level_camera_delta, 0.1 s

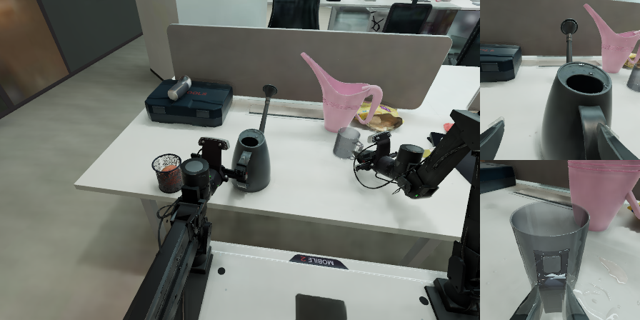R 422 569 707, -38 23 90, 92 0 39, 19. L -37 466 562, 35 8 93, 93 -4 -35, 87. Camera 622, 0 65 76, 100 0 0

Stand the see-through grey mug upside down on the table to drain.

R500500500500500500483 L500500500
